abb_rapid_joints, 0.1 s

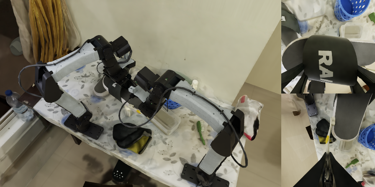R joints 75 89 95 -80 -3 -1, 73 3 243, 1 28 -96, 97 -22 -5, 8. L joints -28 71 75 -81 6 -9, 192 185 217, 15 -20 -97, -35 -93 14, 80. Camera -389 -185 1028, 55 25 -80, 42 -91 0
T_ROB_R: MoveAbsJ [75.2,89.2,95.1,-79.8,-3.3,-1.3], vmax, fine, tool0;
T_ROB_R: g_MoveTo 8.4;
T_ROB_L: MoveAbsJ [-28.2,70.9,74.7,-80.8,6.4,-9.2], vmax, fine, tool0;
T_ROB_L: g_MoveTo 80.4;

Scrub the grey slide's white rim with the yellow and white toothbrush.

T_ROB_R: MoveAbsJ [76.5,85.0,90.5,-81.4,-2.1,0.3], vmax, fine, tool0;
T_ROB_R: g_MoveTo 0.0;
T_ROB_L: g_MoveTo 40.6;
